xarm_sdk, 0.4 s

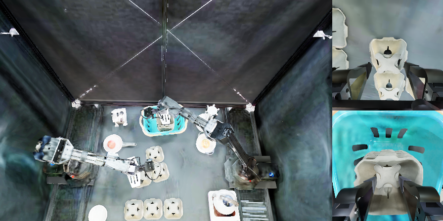R 279 -12 118, -1 -2 -100, -99 -15 1, 41. L -45 130 81, -2 -18 -98, 96 27 -7, 60. Camera -223 -3 1254, 44 -1 -90, 2 -100 2
right.set_servo_cartesian([278.8, -12.0, 118.2, 179.3, -1.2, -81.5])
right.set_gripper_position(569)
left.set_servo_cartesian([-45.2, 130.0, 81.5, -176.1, 9.4, 106.1])
left.set_gripper_position(839)

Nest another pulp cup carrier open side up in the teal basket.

right.set_servo_cartesian([276.7, -11.2, 111.3, 179.3, -1.2, -81.3])
right.set_gripper_position(517)
left.set_servo_cartesian([-42.9, 119.2, 49.7, -179.7, 0.2, 109.0])
left.set_gripper_position(850)
